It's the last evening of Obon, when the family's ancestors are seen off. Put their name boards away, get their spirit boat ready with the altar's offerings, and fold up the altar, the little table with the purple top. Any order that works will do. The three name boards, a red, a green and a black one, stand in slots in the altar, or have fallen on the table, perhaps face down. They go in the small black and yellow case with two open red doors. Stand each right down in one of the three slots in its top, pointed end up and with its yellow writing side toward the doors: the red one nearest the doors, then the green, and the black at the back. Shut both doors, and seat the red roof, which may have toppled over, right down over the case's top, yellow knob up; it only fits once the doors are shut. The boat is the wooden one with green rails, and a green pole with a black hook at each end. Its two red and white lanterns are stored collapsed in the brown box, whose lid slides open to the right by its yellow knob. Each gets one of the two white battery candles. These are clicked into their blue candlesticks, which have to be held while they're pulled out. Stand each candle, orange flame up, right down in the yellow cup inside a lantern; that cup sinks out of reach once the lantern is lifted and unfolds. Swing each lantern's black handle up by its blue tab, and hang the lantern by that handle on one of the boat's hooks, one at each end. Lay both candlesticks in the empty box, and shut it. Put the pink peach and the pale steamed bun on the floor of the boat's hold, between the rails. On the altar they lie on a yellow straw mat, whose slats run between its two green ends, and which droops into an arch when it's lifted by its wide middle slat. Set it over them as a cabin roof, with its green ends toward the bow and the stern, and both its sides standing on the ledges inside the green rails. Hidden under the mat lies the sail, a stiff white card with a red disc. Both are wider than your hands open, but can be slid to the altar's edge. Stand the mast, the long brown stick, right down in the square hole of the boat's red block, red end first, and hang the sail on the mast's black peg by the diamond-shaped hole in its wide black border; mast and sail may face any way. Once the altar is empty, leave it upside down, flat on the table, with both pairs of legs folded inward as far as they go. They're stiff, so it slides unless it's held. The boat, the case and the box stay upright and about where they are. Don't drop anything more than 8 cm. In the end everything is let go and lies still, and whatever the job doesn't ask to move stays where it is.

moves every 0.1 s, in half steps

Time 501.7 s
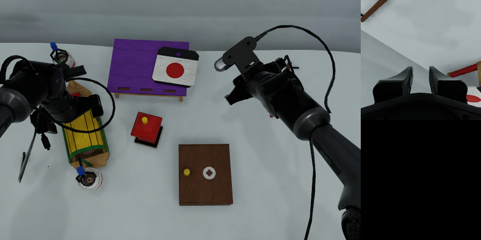C568 R539667340495583555417527451026 L438677316499600502405500469096

R556530501481548515500
R556530501481548513500
R556530499481548513500
R556530499481550513500
R556530497481550513500
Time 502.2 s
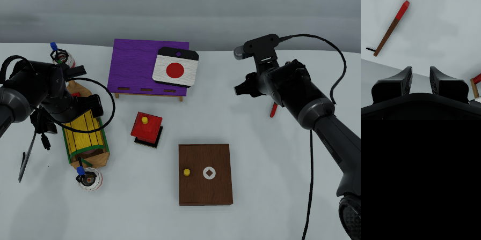C568 R547671341502589546404516475027 L438677316499600502405500469096

R556530495483550513500
R556530493483550513500
R556532493483550513500
R556532495485550511500
R556534493485550511500
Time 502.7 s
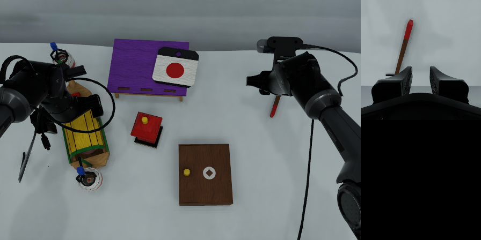C568 R557676340508594534401505510027 L438677316499600502405500469096

R554540495487548511500
R550542495487544511500
R540536496490536506500
R530532498492524504500
R522530501494514502500
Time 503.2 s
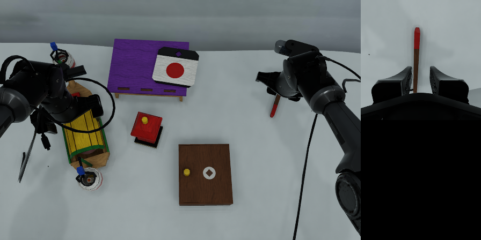C568 R563682340510596526406501534027 L438677316499600502405500469096

R518528505496508500500
R516526503496508500500
R516526501496506500500
R516524501498506500500
R518524503498506500500
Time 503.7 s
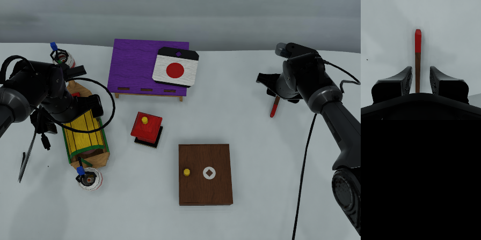C568 R565687340510596524407500537027 L438677316499600502405500469096

R516520505498506500500
R514516505
R510510503
R510506503
R510504503
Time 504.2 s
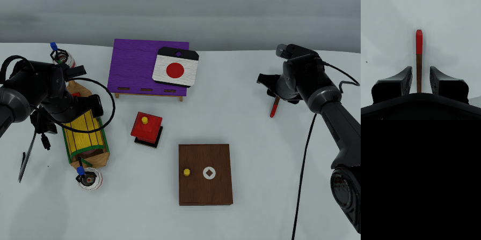C568 R565688341510597524407500538027 L438677316499600502405500469096

R510506501
R510506501
R510506499
R506504500
hold
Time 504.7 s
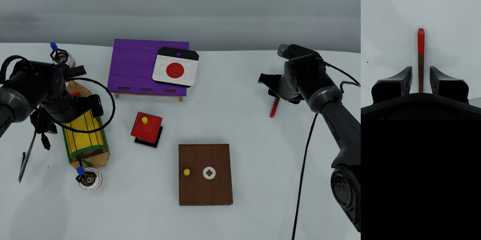C568 R566689341510597524408500539027 L438677316499600502405500469096

hold
hold
R502510502
R502520504
R502526506
R502518506
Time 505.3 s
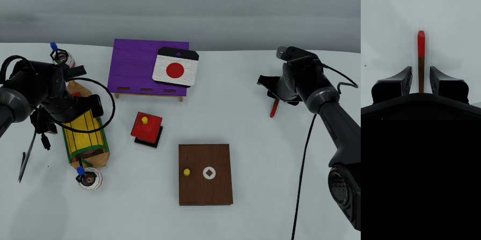C568 R566691341510597523408501539027 L438677316499600502405500469096

R502514508
R503510510
R503512510
R503516510
R503516512
